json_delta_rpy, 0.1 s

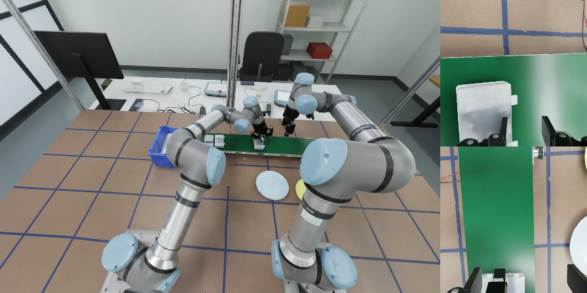R 637 -302 237, 0 0 -100, -100 2 0, 87. L 676 -220 112, -1 -43 -91, -2 -90 43, 40. Camera -115 29 936, 66 3 -75, 6 -100 2

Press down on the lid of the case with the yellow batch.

{"right": {"position": {"x": -0.1, "y": -0.5, "z": 1.0}}}
